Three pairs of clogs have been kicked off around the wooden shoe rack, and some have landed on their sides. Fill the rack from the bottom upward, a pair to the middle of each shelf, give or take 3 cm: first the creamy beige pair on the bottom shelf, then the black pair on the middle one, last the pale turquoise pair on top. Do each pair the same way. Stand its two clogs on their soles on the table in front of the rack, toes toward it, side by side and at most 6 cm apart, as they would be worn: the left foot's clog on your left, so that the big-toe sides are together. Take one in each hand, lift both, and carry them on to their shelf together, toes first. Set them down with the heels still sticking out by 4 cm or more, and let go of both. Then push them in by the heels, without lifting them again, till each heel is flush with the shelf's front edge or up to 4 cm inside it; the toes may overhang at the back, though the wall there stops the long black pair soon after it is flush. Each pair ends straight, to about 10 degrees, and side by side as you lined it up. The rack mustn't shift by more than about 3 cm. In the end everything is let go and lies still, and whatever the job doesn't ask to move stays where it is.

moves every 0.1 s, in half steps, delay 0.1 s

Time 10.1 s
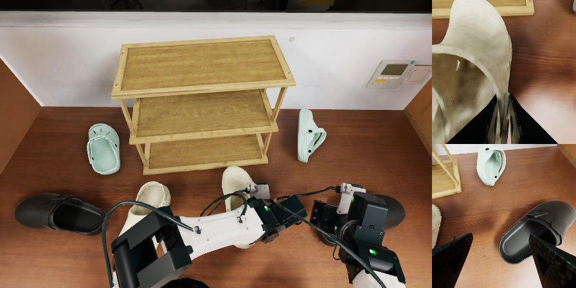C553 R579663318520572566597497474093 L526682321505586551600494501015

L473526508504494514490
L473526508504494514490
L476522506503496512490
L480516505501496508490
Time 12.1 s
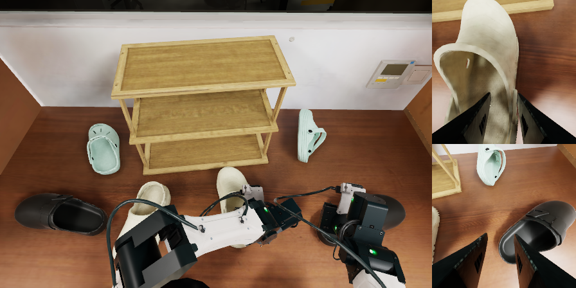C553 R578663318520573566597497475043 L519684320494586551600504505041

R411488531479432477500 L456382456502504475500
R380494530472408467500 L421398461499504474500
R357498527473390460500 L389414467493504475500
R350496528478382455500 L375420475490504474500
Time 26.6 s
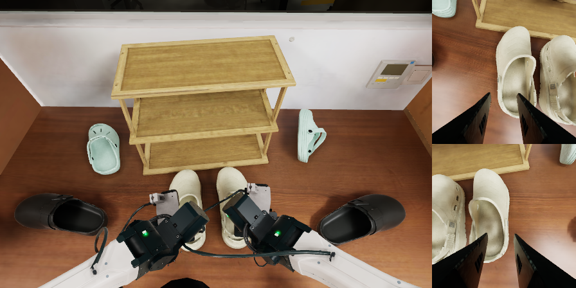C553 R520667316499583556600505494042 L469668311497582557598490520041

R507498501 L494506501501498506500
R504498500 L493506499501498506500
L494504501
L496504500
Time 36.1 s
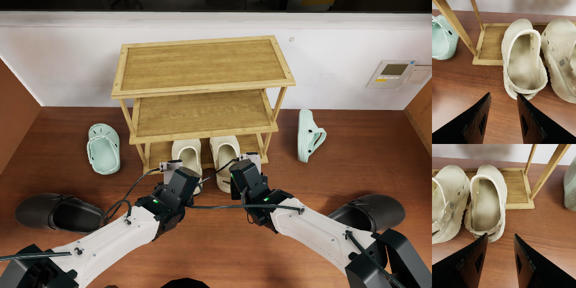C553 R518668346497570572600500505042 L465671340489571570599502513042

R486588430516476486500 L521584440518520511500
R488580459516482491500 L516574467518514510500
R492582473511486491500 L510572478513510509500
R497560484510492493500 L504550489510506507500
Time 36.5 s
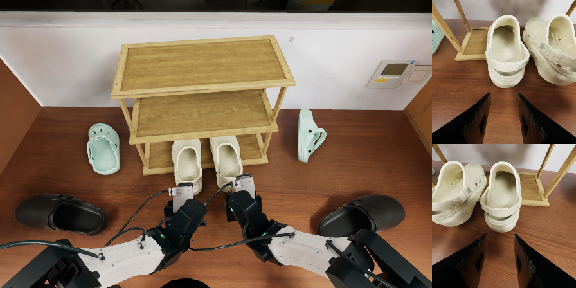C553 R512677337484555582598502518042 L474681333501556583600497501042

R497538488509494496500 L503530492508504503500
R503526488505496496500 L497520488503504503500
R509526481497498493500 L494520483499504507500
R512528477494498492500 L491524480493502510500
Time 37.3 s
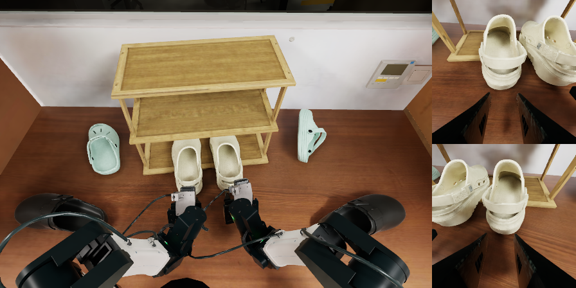C553 R510681338481549585598502520042 L475684333504550587600495499042

R504510489 L495510489
R502506495 L498506495
hold
hold
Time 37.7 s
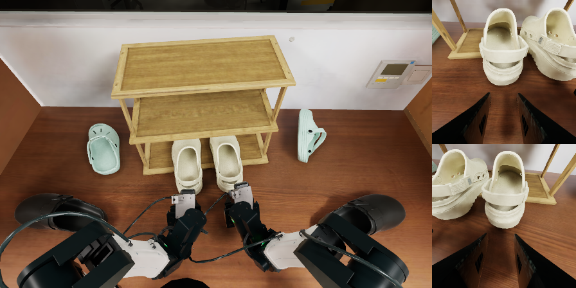C553 R511683336482551584598500521042 L475686332503551586600497498042

hold
hold
R498500501501500502464 L500500500500500500464
R501500502500500500464 L500502500500500500464
R489500529501500502486 L503502525500500500485
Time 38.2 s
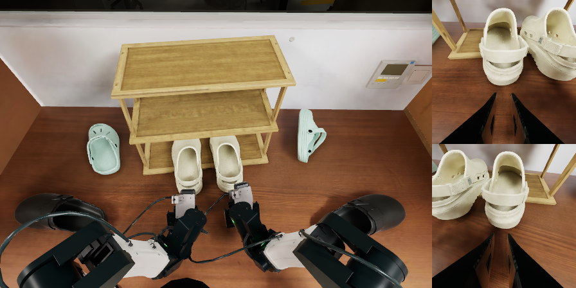C553 R511683336482551584598500521021 L475686332503551586600497498021

R480498557 L508504551
R473490580502498505500 L509496575
R474478593506498508500 L511482592506502495500
R477480589505496506500 L509478593506504495500
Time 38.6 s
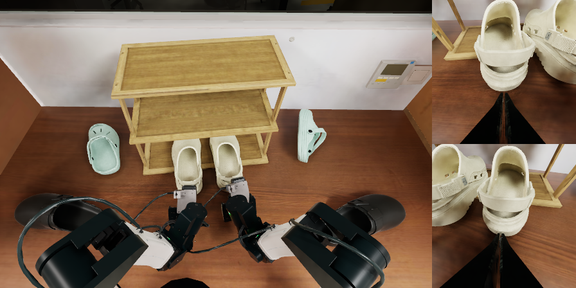C553 R509685341483552584598499520002 L474689336501553585600500499002

R476482588504496505500 L508478591505506496500
R478480587504496505500 L508478591506506493500
R478480589504496505500 L506478592506506493500
R481480590502496505500 L504480592506506493500
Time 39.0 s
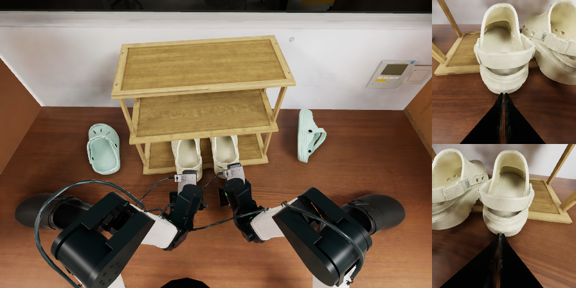C553 R507685355483550585598499520002 L474688350501552585600500499002

R483480589502496505500 L502476593506504495500
R486480585504496505500 L501478590506504495500
R488482580503496503500 L498480584505504496500
R495486566 L491486568
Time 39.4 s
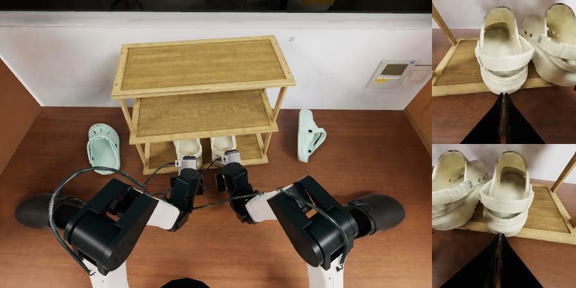C553 R505684367483550585598500520002 L474687363502551586600499499002

R500490553499496503500 L488488556501504497500
R500488539 L493488538
R500484533 L498486529
R499484527 L502486523
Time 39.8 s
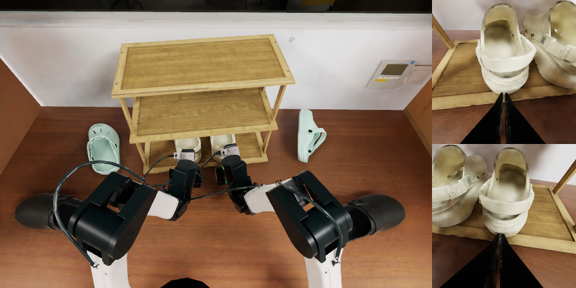C553 R505685371483552584598499521002 L472688368502552585600499498002

R497484523 L501484522
R500488515 L497486517
R504490509501498502500 L494488511503500497500
R503490501 L499488503
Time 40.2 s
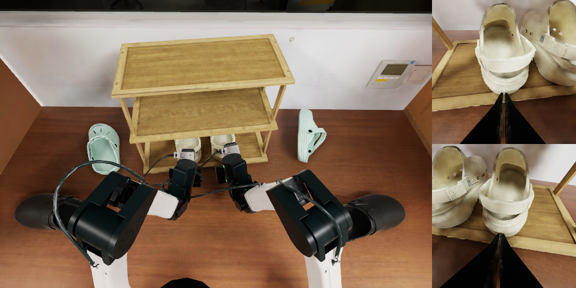C553 R505685373482552584598499522002 L472688368503552585600499497002

R499486494503500503500 L505486496
R499486494 L503486497
R502488495 L500486496
R503486497 L498486496
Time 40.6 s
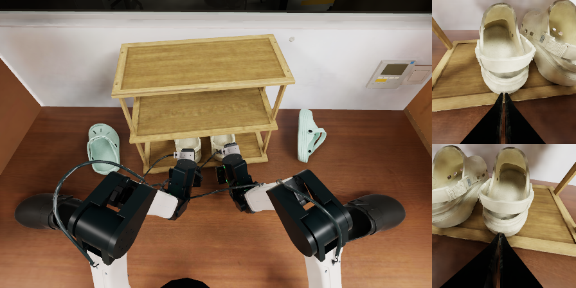C553 R505685372482552584598499522002 L472688368503552585600499497002

R501486497 L498486496
R501486497 L498486496
R501486497 L498486496
R501486497 L499486498
R500484500 L500484500
R501484502 L501488502
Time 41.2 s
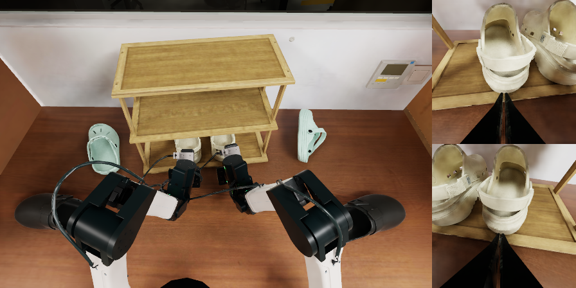C553 R505685372482552584598499522002 L472688368503552585600499497002

R499488503 L501494502
R500494500
hold
hold
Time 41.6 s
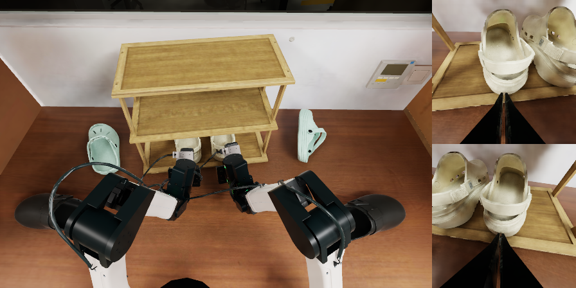C553 R505684372481550584598500522002 L472686368503551586600498498002

R510488463499500503540 L498490466501500497540
R521478425499500503540 L494480433503500497540
R533452417501508508518 L489460422506496493519
R536434429503512512500 L483444433509490491500
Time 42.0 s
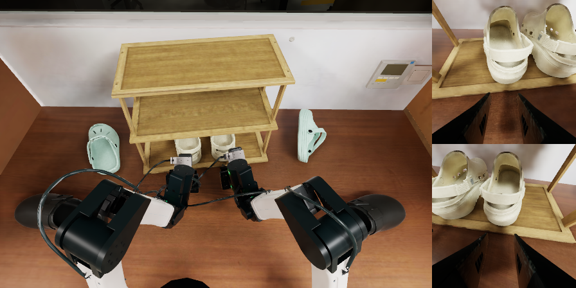C553 R508681364481551584598500522042 L470685360503552585600498497041

R573440443492528517500 L447446445502476490500
R610458448480542518500 L413458447493466490500
R640470450472556521500 L379466449490452487500
R658472455473566523500 L354468454489442485500
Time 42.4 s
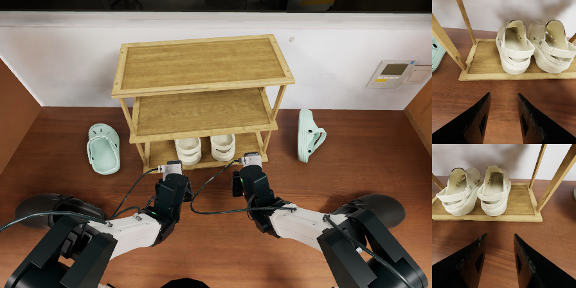C553 R521671353489556582599507509042 L462677349496554584600495508041

R660476450474572525500 L345474449489436485500
R658480447477574526500 L347476444490434487500
R656480443478580525500 L349478436492430486500
R656476443482584523500 L350478436492426488500
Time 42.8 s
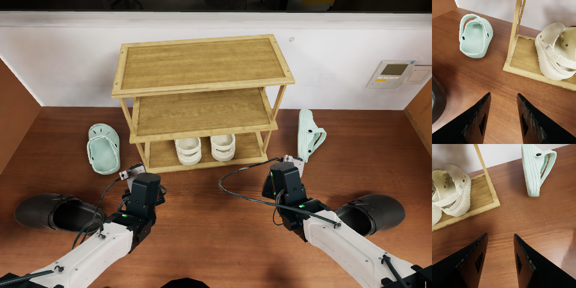C553 R548668342512570571594515470042 L437673338472563573591493541041

R653472445488590521500 L350472436497422488500
R652466447493592519500 L353462441500420491500
R634478446493586514500 L354458438504416494500
R619492447493578510500 L357462431505414496500
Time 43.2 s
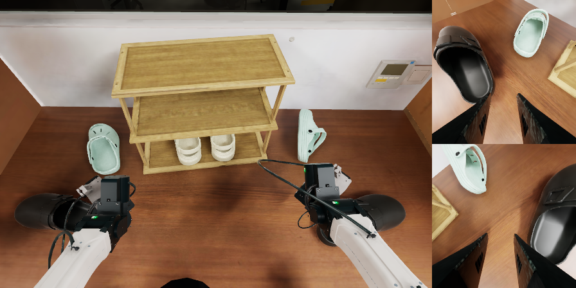C553 R575667329533581549568515428042 L412672324449570549566495575041

R587496470499558507500 L374476429504422498500
R568494489504542505500 L388488432502430499500
R539494504504524500500 L413496453503448501500
R523494507502514499500 L429498475505462502500
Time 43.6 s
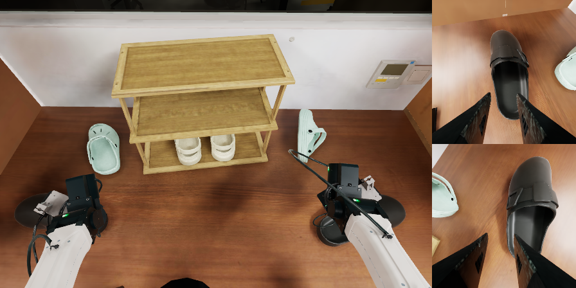C553 R588668322542583536543517411042 L393669311435572525530494595041

R514494511499508498500 L456494494506478504500
R513494509499506498500 L473492503503488503500
R511494510 L484492507501494502500
R511492510 L484492509
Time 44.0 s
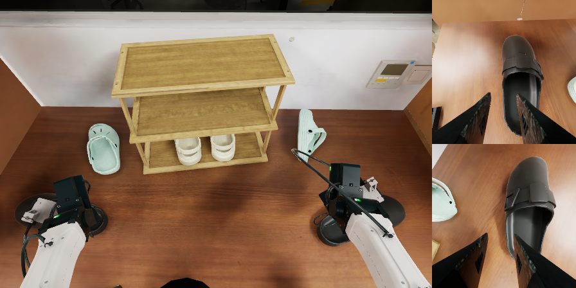C553 R589668322543583536541517410042 L387670308432571519519492598041

R510494508 L484492509
R506496504 L484492507
L487494506
L493494503
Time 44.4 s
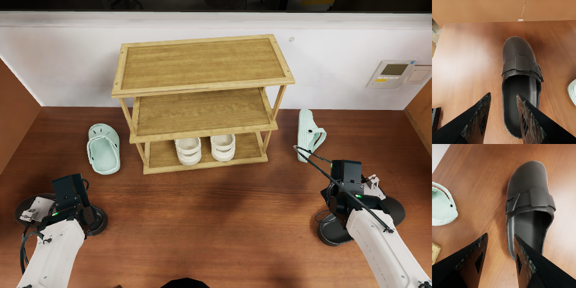C553 R591667323544582535539517410042 L386670308432571518518493598041

L497496503
hold
hold
hold
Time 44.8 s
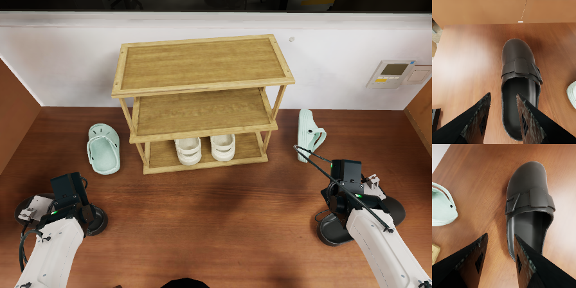C553 R591667323545582535539517410042 L386669309431571517517492598041

hold
R503534492494500501500 L498534495495498498500
R508568483488500503500 L496566491489496496500
R512584483488502503500 L492582486487494495500
R512592479486500502500 L493586479487494495500
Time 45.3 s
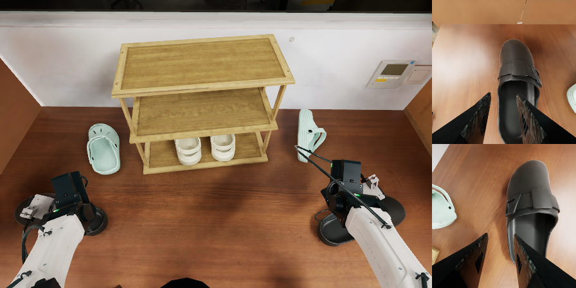C553 R592669324545582535538518409042 L384671311430570518516491598041

R514578492492496501500 L485568485492496497500
R514570496495494502500 L481560487495498498500
R513554499496494502500 L480546489496500500500
R508542503498492501500 L484538490497502499500
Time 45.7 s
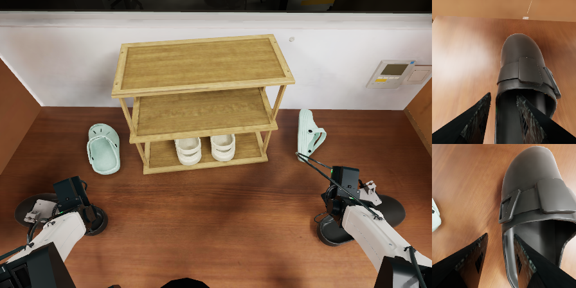C553 R597680326547582533535517408042 L379680312429569515511490599041

R501530497498492501500 L497530488494504496500
R494528487495492502500 L509528485490506493500
R490526483493492503500 L514528487492508493500
R489526485494494505500 L514526487492506493500
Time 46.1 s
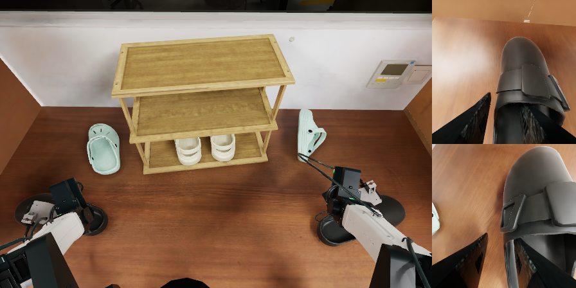C553 R598681327548581535536519408042 L376681312427567515510489599041

R489524485494494505500 L514526487492506493500
R489524485494494505500 L516526486492506493500
R492518488495496502500 L512522488493504494500
R494512492 L508512494
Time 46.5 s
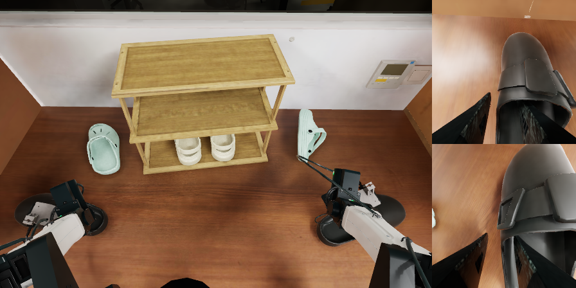C553 R598683326546582534537517409042 L377683312429568515512490599041

R498506496 L503506497
L503502497
L503502497
hold
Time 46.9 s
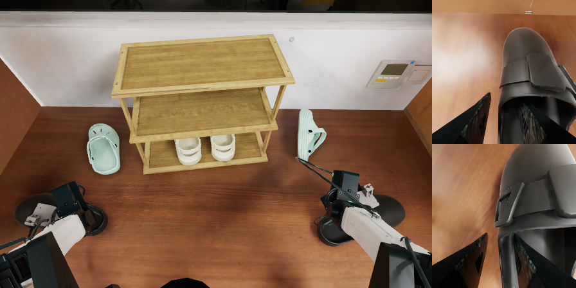C553 R597684326545583534538516409042 L377685311430570515513492599041

hold
hold
R500500500500500500460 L500498500500500500460
R500500500500500500460 L500498500500500500460
R500500500500500500484 L500498500501500502484
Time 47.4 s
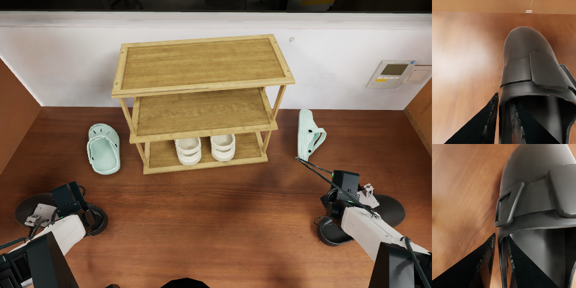C553 R597684326545583534538516409017 L378685311430570514513492599017

R497502499501500502492 L500498500501500502494
R497502499501500502492 L500500500500500500494
R497500499501500502492 L500498500500500500494
R500460511506500499492 L495458509506500504494
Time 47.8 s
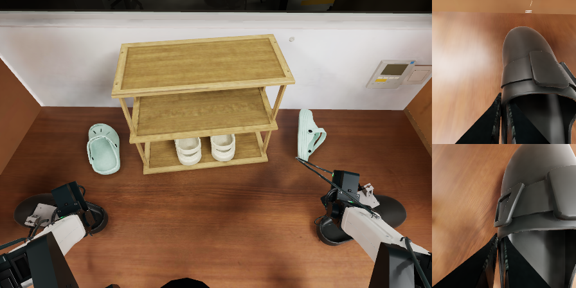C553 R597684326546582534538516409009 L378685311430570515513492599007

R503420521513500499492 L489416518512500508494
R502414514508500499492 L491412513509500505494
R505418511505500498492 L492424512506498504495
R509434516509502496492 L490440518509498505495
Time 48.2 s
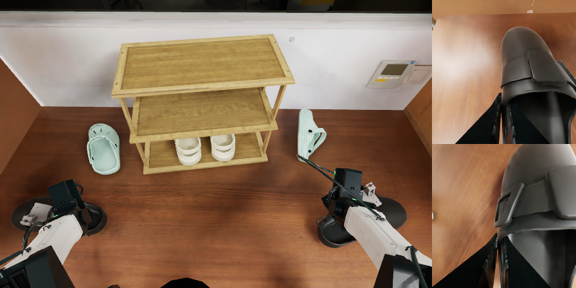C553 R596681324543585531539514409009 L379681308432572512513495599006

R512448521513502494492 L488454521512498508495
R513452525514502492492 L485456524515498509495
R515452524514504492492 L485456524515498509495
R515452524514504492492 L485456524515498509495
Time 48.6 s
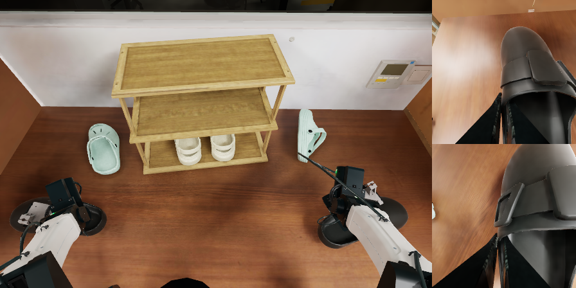C553 R595679323541586530539513409009 L379679307433573510513498599006

R515452524514504492492 L485456526515498509495
R513458518510504493492 L488464521512498508495
R510474508506504493492 L492478512509498505495
R507490501 L495492504
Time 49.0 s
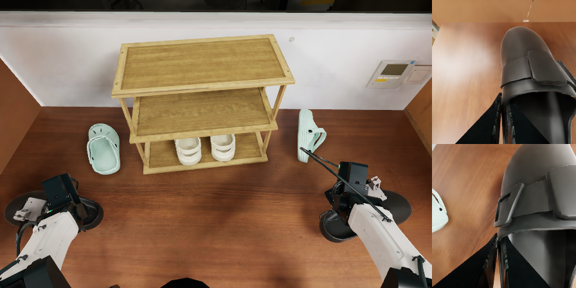C553 R596674326543584534539517409009 L378675310431571514513494599006

R504498498 L496496502
L496496502
L498496501
hold
